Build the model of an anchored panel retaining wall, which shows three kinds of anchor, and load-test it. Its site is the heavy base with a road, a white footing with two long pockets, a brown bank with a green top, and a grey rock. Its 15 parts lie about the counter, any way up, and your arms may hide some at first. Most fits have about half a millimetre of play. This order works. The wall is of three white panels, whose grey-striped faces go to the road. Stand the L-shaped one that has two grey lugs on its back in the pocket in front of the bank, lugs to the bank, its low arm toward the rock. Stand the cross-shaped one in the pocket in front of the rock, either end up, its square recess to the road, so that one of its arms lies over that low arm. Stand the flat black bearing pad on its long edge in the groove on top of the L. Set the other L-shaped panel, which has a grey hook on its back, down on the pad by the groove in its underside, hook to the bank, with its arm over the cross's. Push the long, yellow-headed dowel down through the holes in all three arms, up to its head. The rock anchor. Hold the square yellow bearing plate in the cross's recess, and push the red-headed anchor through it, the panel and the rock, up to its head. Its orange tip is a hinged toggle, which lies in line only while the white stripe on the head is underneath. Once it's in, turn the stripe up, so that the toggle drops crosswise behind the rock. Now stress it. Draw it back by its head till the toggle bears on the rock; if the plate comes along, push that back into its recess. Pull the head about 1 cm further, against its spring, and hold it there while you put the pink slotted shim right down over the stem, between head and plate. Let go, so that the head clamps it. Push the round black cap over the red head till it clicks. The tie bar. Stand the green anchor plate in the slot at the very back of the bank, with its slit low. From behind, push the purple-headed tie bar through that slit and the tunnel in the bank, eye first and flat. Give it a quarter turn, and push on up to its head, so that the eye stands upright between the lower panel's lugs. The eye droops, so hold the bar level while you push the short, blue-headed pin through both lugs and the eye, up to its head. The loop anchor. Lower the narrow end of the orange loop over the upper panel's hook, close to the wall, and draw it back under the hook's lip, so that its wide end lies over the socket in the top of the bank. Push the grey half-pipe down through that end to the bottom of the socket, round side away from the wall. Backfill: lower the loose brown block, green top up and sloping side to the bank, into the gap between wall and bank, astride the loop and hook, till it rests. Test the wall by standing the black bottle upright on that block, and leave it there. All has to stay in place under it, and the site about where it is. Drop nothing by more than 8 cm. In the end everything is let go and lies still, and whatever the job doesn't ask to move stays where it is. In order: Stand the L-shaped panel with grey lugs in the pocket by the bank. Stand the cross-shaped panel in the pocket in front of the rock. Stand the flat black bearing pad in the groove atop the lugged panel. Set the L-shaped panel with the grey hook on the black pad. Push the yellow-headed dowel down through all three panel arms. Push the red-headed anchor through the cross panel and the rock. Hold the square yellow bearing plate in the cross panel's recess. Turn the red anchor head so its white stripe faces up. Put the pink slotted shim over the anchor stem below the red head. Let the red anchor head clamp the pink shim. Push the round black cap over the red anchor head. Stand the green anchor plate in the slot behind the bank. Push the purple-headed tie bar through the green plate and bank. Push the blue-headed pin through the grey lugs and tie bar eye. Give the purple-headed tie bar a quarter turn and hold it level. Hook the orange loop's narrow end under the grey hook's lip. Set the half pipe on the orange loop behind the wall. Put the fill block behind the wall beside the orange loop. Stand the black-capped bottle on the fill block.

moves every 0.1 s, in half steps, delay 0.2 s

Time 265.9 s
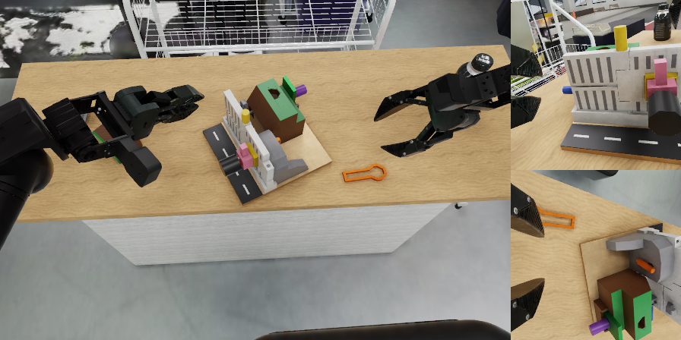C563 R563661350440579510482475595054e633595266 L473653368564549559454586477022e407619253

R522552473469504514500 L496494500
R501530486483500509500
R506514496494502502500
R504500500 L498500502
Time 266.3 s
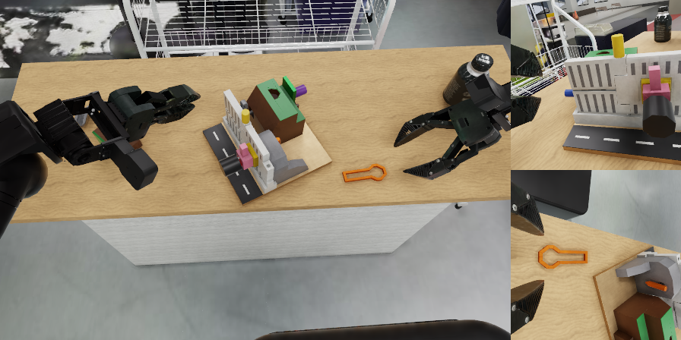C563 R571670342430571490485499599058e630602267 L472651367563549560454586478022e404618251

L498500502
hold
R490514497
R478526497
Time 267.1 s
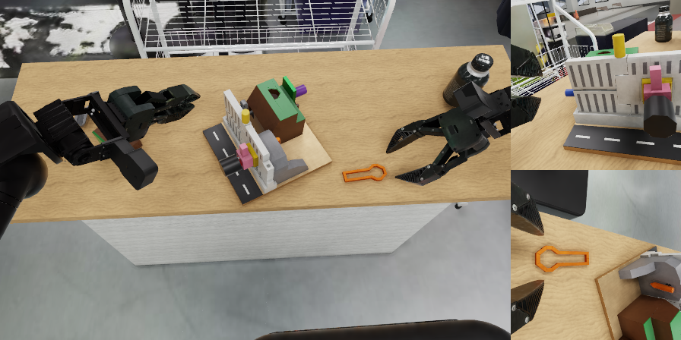C563 R569674341429570489485500599058e628604268 L472651367563549560454586477022e404619251

R486516495
R492512497
R492510497
R490512497
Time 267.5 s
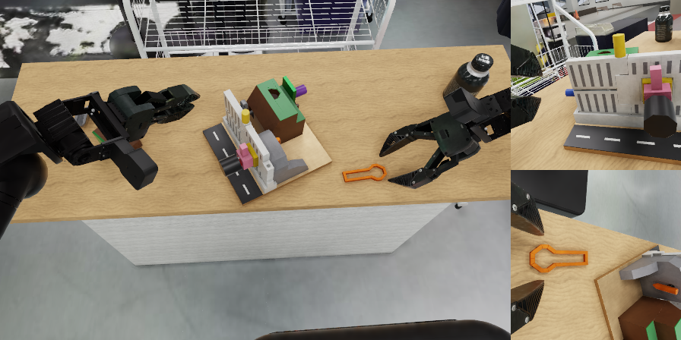C563 R566677341429570489485500599058e627605268 L472651367563549560454586477022e404618251

R490514497
R488514497
R494508500500498500460
R498504498500500500460
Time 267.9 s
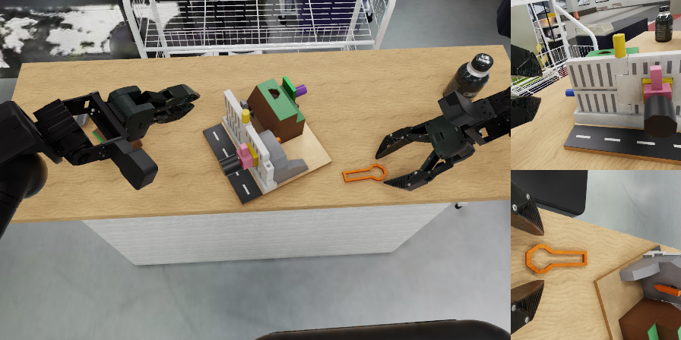C563 R564679341429570489485500599058e627606268 L472651367563549560454586477022e404618251

R502502498500500500460
R502502500500500500465
R502502500500500498464
R500502498500500498464
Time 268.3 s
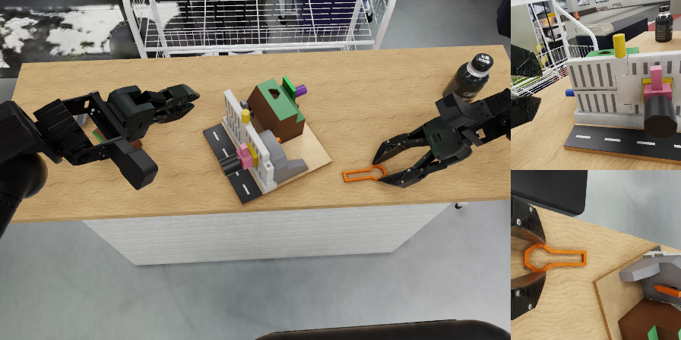C563 R564680341429570489485500599037e626607268 L472651367563549560454586477022e404618251

hold
hold
hold
hold
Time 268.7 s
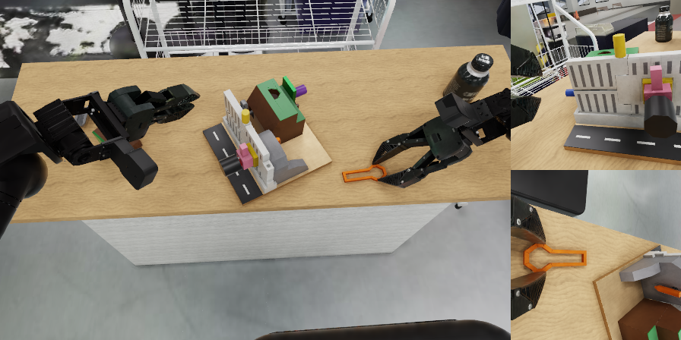C563 R563680340430570489485500599037e627606268 L472651367563549560454586477022e404619250

R502480500 L504492496492494497500
R502458500 L509482493484488495500
R482426507506498502490 L523468482480486493500
R463410514510498503490 L530460476477484490500
R439402520514498503490 L538446470473482488507
R424400521516498501490 L542440467471480488507
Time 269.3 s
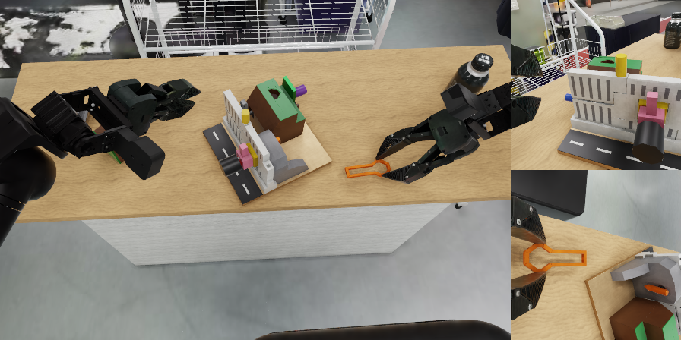C563 R563671341430571490485499599037e629602267 L473646365559554560461584462022e404619250

R414400520518498501490 L552432465469478488509
R414404522518498501490 L554428466469478488505
R410408520516498501490e478492527 L556422466469478486506
R408410522516496501490e470494532 L554424466469478486500
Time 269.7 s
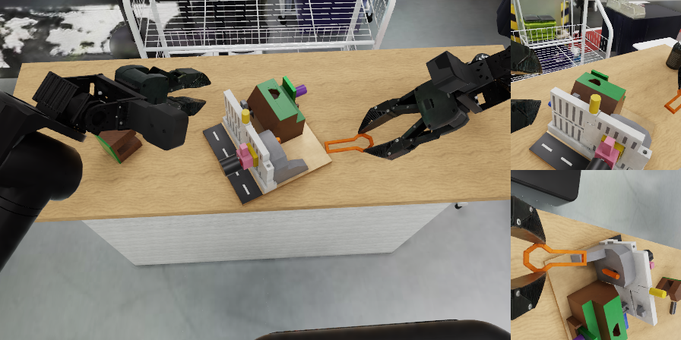C563 R549653345430572498485489598037e629597269 L480635360553564556477575438029e406620252

R404410522516496503490 L560428466467478486506
R406414524518498503490 L562432470467476488505
R410416524518498501490 L562444476467478488500
R414420520518498501490 L561456480469478488500
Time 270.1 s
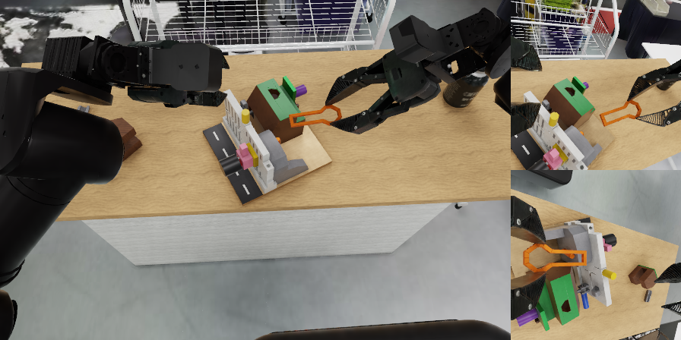C563 R530637350430572504484479596037e623594276 L490620353550572548497557418035e415617264

R427432517516498501490 L549486493475482490500
R441446514516498501490 L542506503480486493500
R469468508510500501490 L520514503486492497500
R488486499 L508504499e500488506
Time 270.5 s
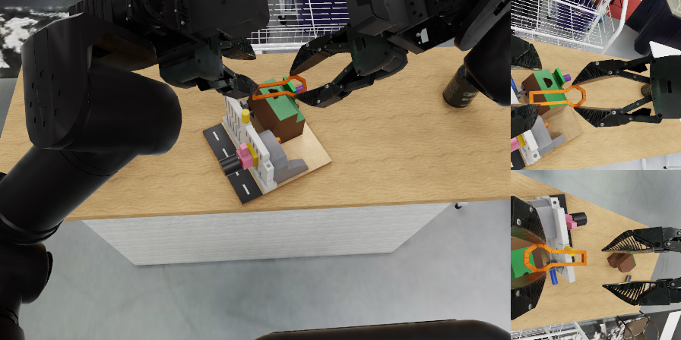C563 R515624354430571512484468593037e616591283 L501614351550576541515539409037e426609276

R496492500e496508502 Le492492499
R498492500
R494494496 L502502498
R496496498 L502502498
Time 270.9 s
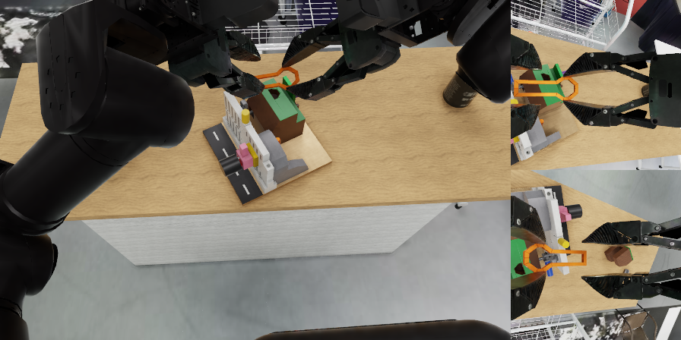C563 R513621355431571515484465592037e614591284 L503614351550578539517535408037e428607278

R498496500 L502502498
hold
hold
hold
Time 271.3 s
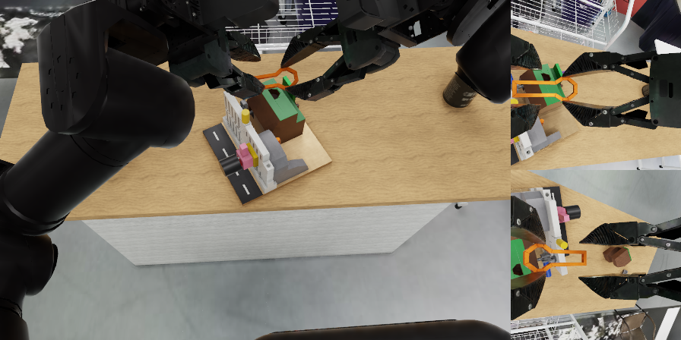C563 R512621354430570514484465592037e614591284 L503615351550578539517535408037e428607278

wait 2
L508512505
L513522509
L510524507
L506520506
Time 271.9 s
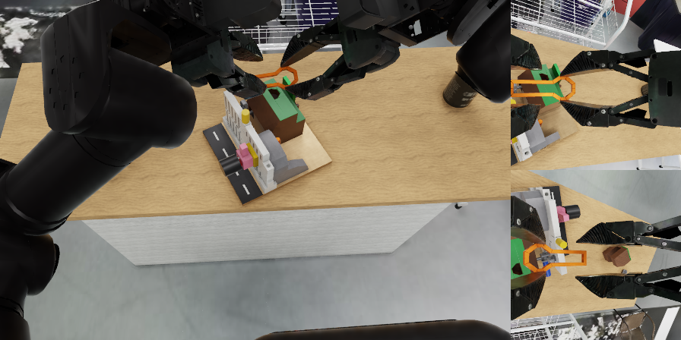C563 R512621354430570514484465592037e614591284 L504615352550578539517536408038e428607278

L507518509
L508518507
L506516506
L506514506
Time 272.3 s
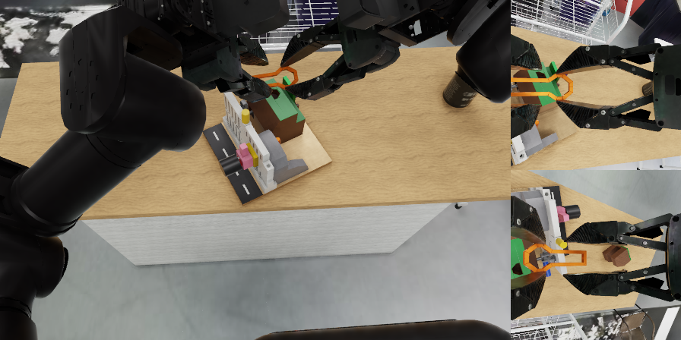C563 R512621354430570514484465592037e614591284 L506619353550578539516535408038e430609278

L506516506
L506514506
L502510504500500500462
L500506502500500500462
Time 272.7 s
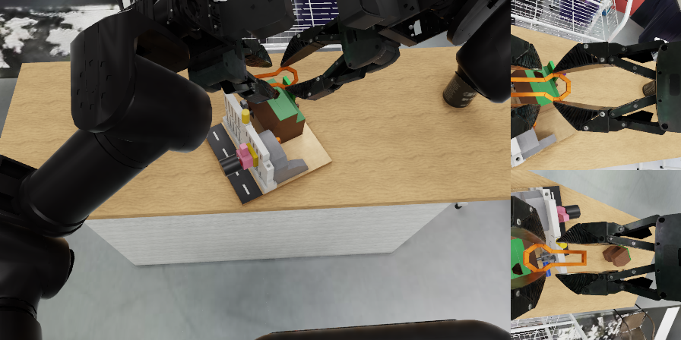C563 R512621354430570514484465592037e614591284 L508621354550578539516535408038e431610278

L498504500500500500472
L498504500500500500480
L498504500500500500480
L498502500500500500480e492494499
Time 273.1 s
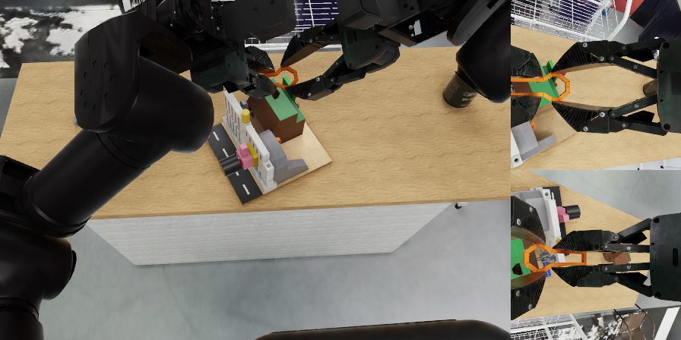C563 R512621354430570514484465592037e614591284 L508622354550578539516536408020e432611278

Le494494500
hold
hold
hold
hold
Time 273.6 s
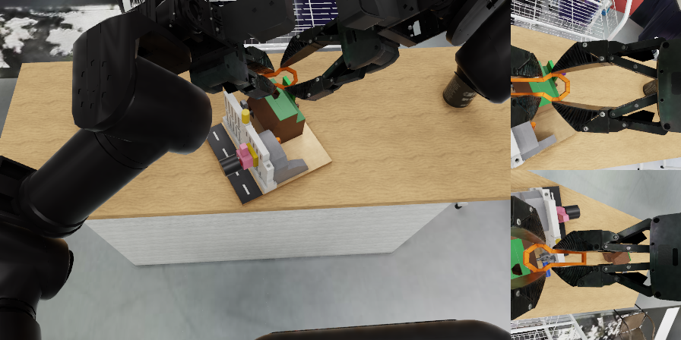C563 R512621354430570514484465592037e614591284 L508622354550578539516536408020e431610278

R500498500500500500515
R500498500500500500516
R500498500500500500513
R500502500498500500506
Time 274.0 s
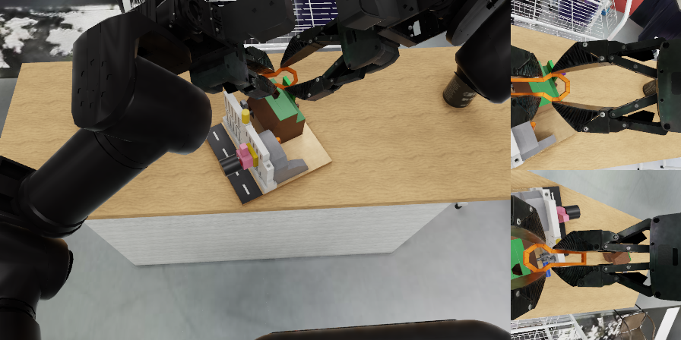C563 R512621354430570514484465592041e614591284 L508622354550578539516536408020e431610278

hold
hold
hold
hold
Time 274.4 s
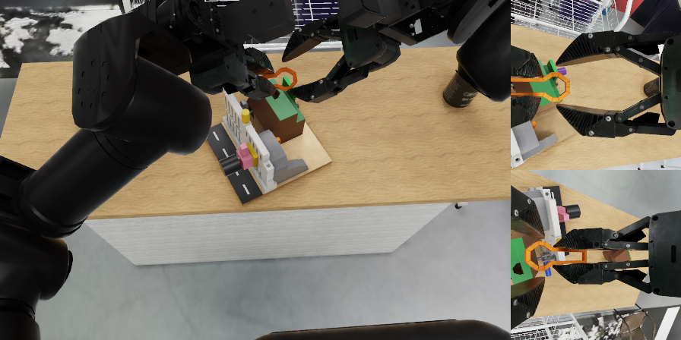C563 R512621355430570514484466592050e614591284 L508622354550578539516536408020e431610278

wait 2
R512490497
R522478495
R536464496
R540458495504502500500
R552456497513512493500 L499512514490490497490
R560458498519520487500 L498524526480482495490
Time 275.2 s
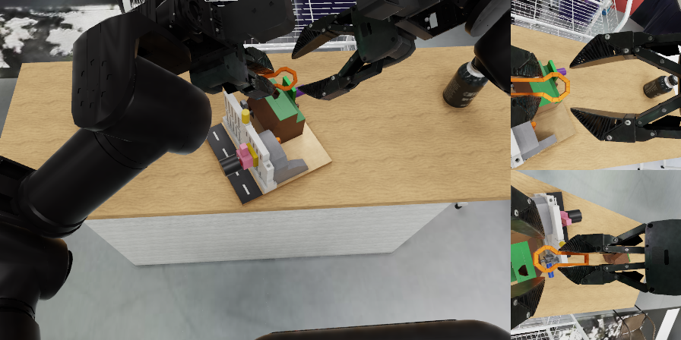C563 R517616353430570514484466593050e617589282 L508622354550578539516536408020e431610278

R556466500525524484500 L497548542472476494490
R552480501527526482500 L494566554466472492490
R540490499523524483500 L488586555466472492490
R534494500521522483500 L482594553468472492490
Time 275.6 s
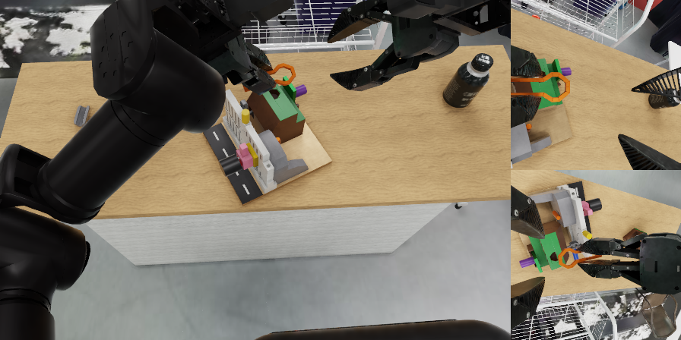C563 R530609354441573534495455589050e624584277 L508628361548581534530521407020e438609281

R522498501517516487500 L484586533476480494490
R514498499515512489500 L485576515484488497490
R508500501508508495500 L492542505492494499490
L498516500
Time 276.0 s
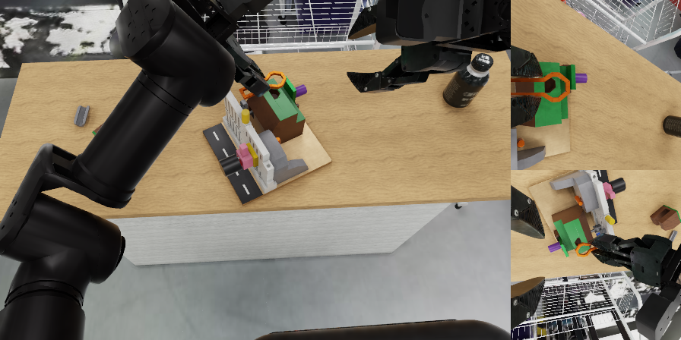C563 R536609355455573552502443582050e627582275 L505645370548584526545502411020e447610283

hold
hold
hold
L500502500502500502490
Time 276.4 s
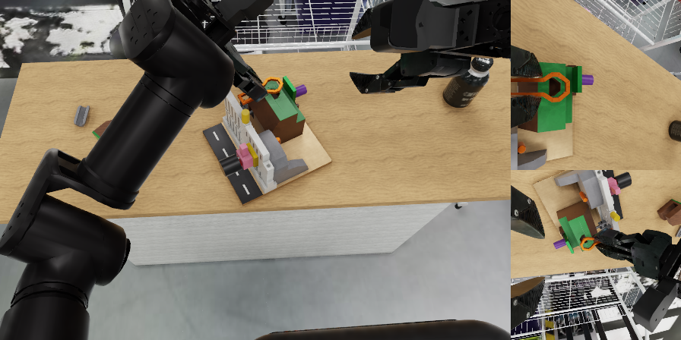C563 R537609355457573554503441581050e627581275 L505648370547584525547500412020e448611283

L500502500502500504490
L498508496
L496512496
L496512498
L496510500
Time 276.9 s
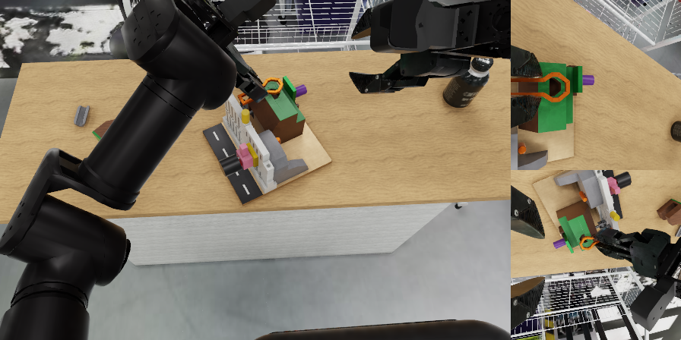C563 R537608355457572554503441581050e627581275 L505649370546585526547501412020e448611283

L498506500
L498510500e488496499
L498510500e488496499
L496512502
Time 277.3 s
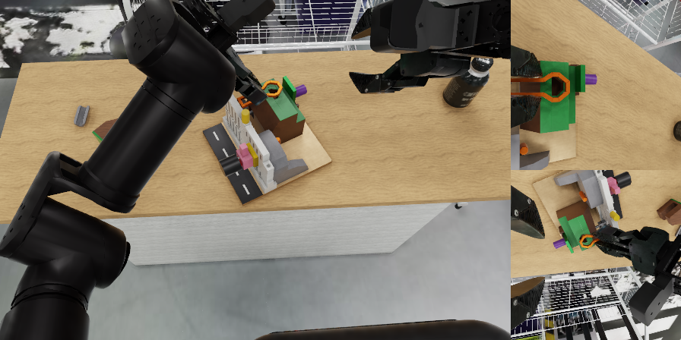C563 R537608355457572554503441581050e627581275 L505650370546585525547501412020e447612283

L500514500
L498518500
L502518500
L504516502
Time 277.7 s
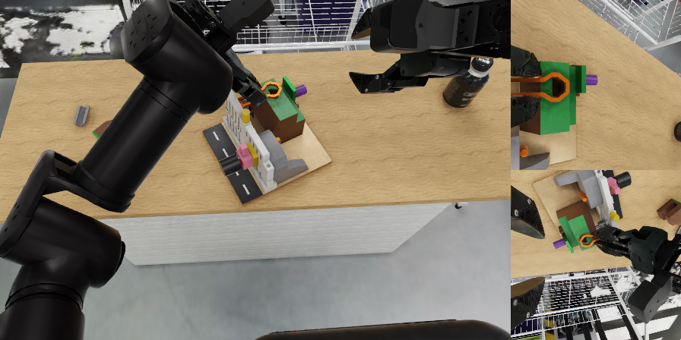C563 R537608355457572554503441581050e627581275 L504651370546585526547501412020e446611283

L506512502
L500500500
L500500500500500500490
hold
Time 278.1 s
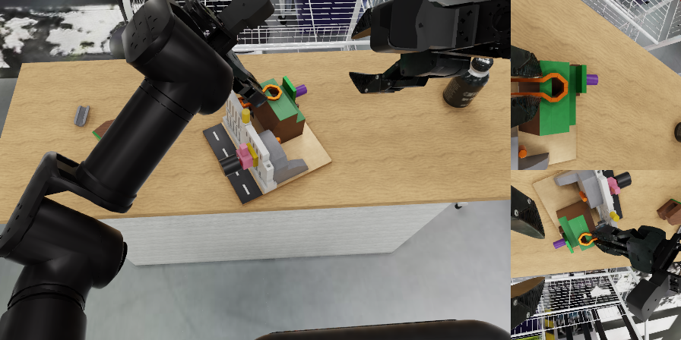C563 R537608355457572554503441581050e627581275 L505652370547585525547501412020e447612283

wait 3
L498502500
L496502500
L496504500502500498490
L498506500
L498506500502500498490
L498508500
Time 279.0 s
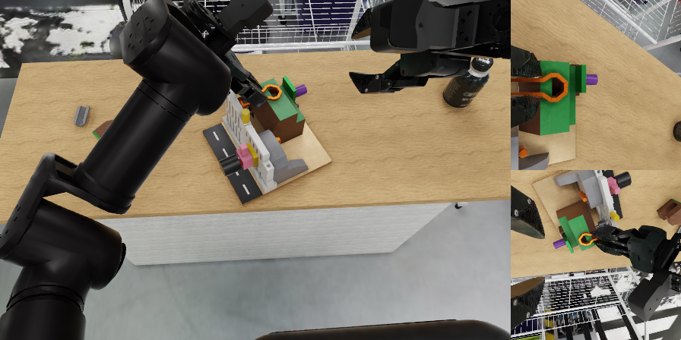C563 R537608355457572554503441581050e627581275 L504652370548584526547501412020e446612282

L498510500500500498490
L496510500e486502497
L496510500e486500497
L496510500
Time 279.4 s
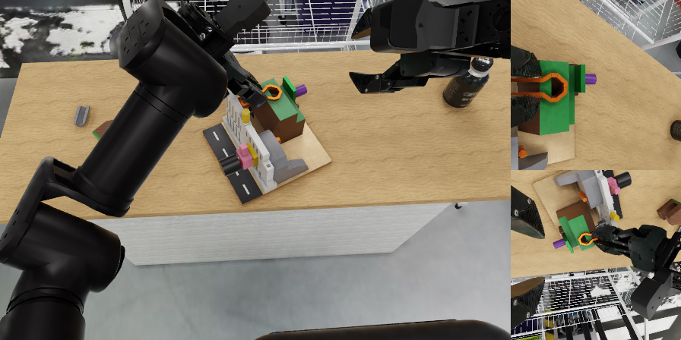C563 R537608355457572554503441581050e627581275 L505652370550583526546500411020e445613282

L496510500
L496510500
L496510500
L496510500
L496510500
L496510500
L494504498
L494498498
L494500498
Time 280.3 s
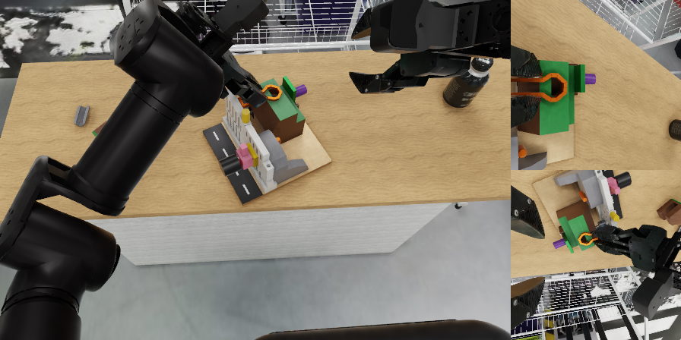C563 R537608355457572554503441581050e627581275 L505652370550583526546500411020e444612282

L494500498
hold
hold
hold
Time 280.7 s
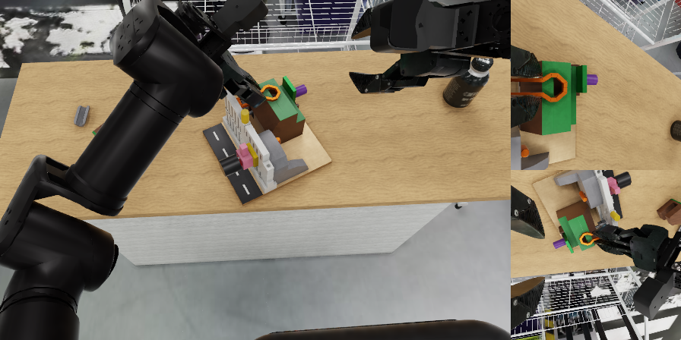C563 R537608355457572554503441581050e627581275 L504652370549583526547500411020e444612282

hold
L500504500502500498490
L500506500
L498508498
L498508498
L498510500
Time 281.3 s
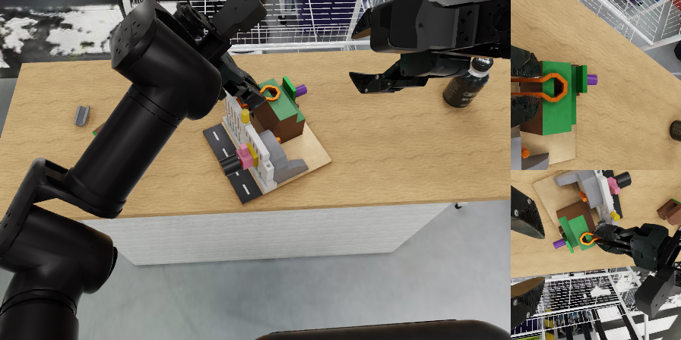C563 R537608355457572554503441581050e627581275 L504652370550582527546501411020e443613281

L498512500
L498510498
L498510498
L498508498
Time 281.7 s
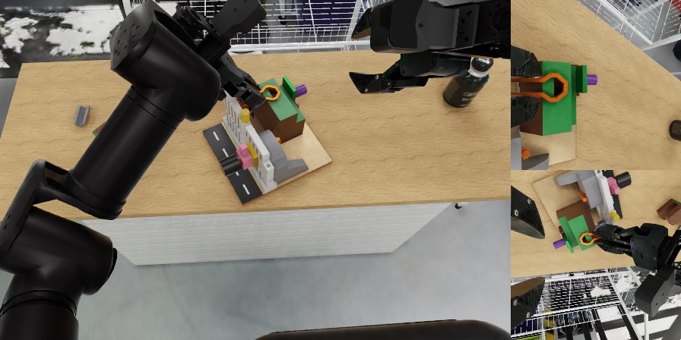C563 R537608355457572554503441581050e627581275 L504652370550582527546501411020e443614281

L498508498
L498508498
L498506498
L500504498
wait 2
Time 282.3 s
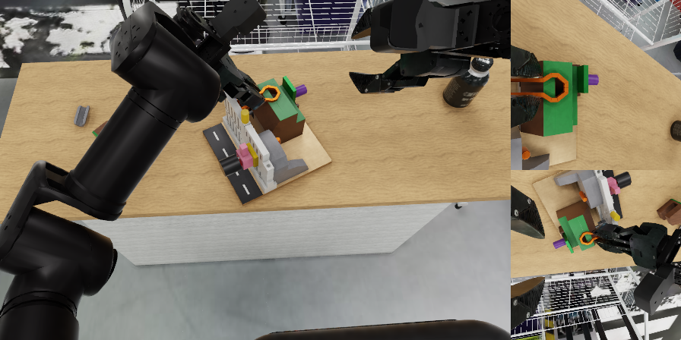C563 R537608355457572554503441581050e627581275 L504653370550582527546501411020e443614281

hold
L502502502
L506502502
L508500503
L508500505
L506500504
L506500504
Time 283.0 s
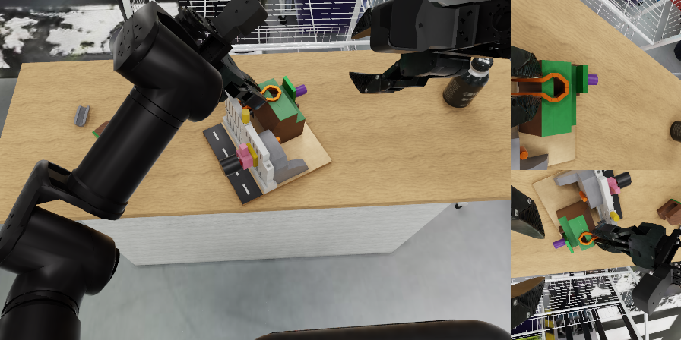C563 R537608355457572554503441581050e627581275 L504653370550582527547501412020e444614281

L506500502
hold
hold
hold
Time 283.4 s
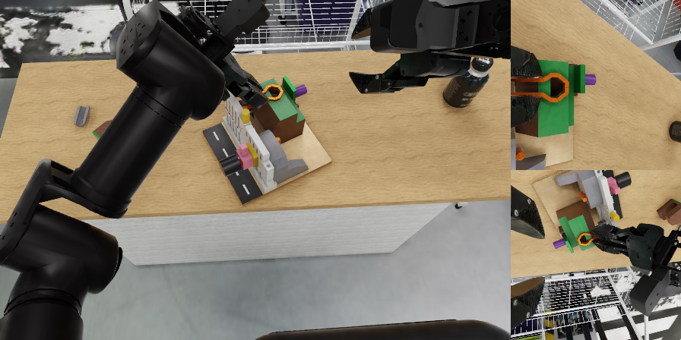C563 R537608355457572554503441581050e627581275 L505653370550582527547500412020e445614281

L502500500500500500520
L502500500500500500520
L502498502500500500517
L500498502500500500508
L498496502
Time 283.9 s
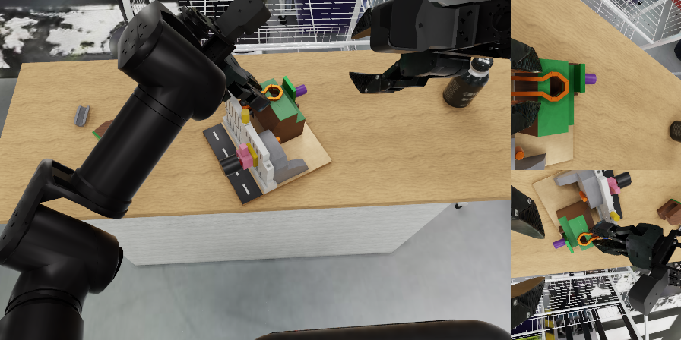C563 R537608355457572554503441581050e627581275 L505654370550582527547500412034e445614281

L500496502
L500496502
L500496502
L486474493
L475452486
L455428487506494496500
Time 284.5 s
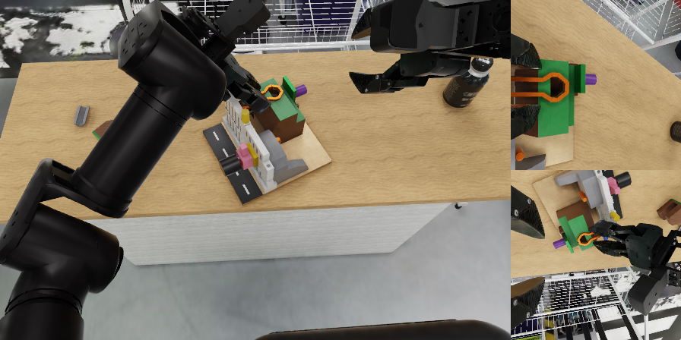C563 R537608355457572554503441581050e627581275 L505653370550583526547500412039e444613281

L443418484511490493500
L411438484513482487500
L389468481513478485500
L375496480511474485500
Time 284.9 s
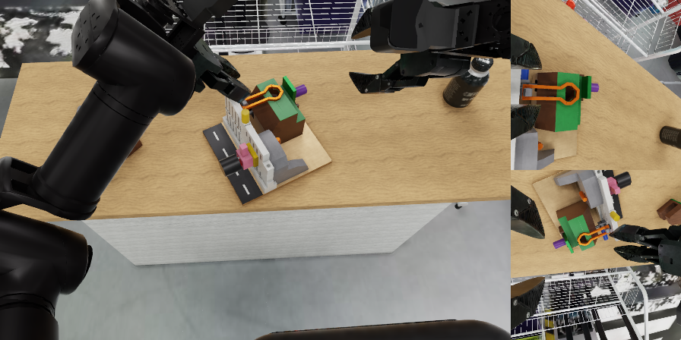C563 R537608355457572554503441581050e627581275 L493640367551580533552502415039e434613278

L377504482511472487500
L375518484507470488500
L375522486507470490500
L375530488505466492505
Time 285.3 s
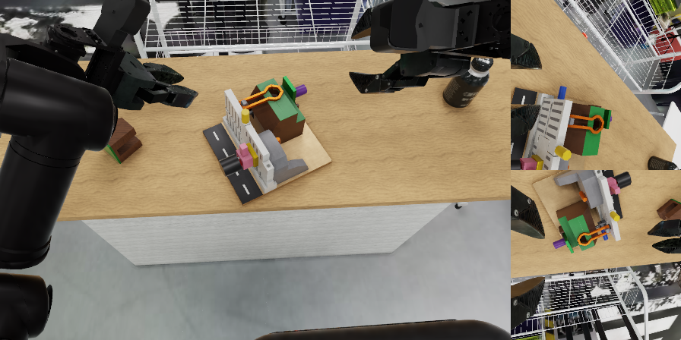C563 R537608355457572554503441581050e627581275 L468639364550572549568502427039e422623265

L375534488505464492505
L376540490502464494505
L376544492500462496500e495528454
L380550494498460496500
